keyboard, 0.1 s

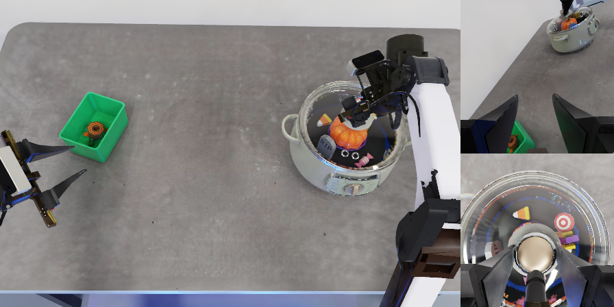R 282 724 500, -14 93 35, 91 -1 41, 48. L -257 627 329, 70 35 62, 45 44 -77, 42. Camera 904, 1 88 48, 100 -1 0

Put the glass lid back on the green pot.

R> s1 z19
